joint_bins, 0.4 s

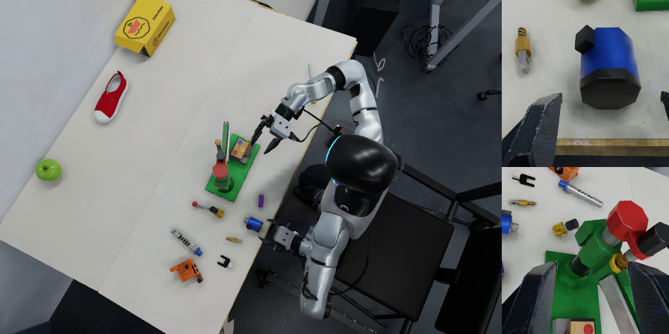R joints -85 -68 43 -26 63 36 36, 265 14 257, 17 87 -47, 93 1 37, 40. L joints 19 71 -62 -32 -24 -34 67, 142 193 33, 91 5 -41, 5 -100 -1, 58. Camera 156 274 1159, 11 -21 -97, -88 -47 0

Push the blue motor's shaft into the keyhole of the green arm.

128 128 128 128 128 128 128 132 120 115 131 151 132 117 121 187
